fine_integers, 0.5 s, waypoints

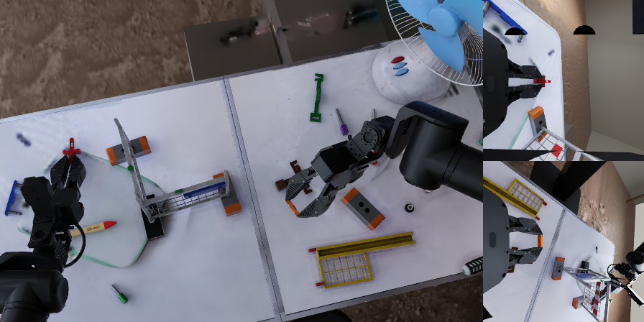R 367 -181 80, -16 57 -81, 97 24 -2, 36. L 639 263 26, 84 -17 -51, -19 -98 0, 13. Camera 150 21 1112, 32 -11 -94, -33 -94 0
36663,-18071,8002,-16004,-20401,-5009,3644,63904,26283,2622,26367,-2617,15046,1261

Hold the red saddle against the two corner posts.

41865,-8426,24647,-16355,-17916,-7347,0,58738,24595,8560,23871,-7408,13676,0
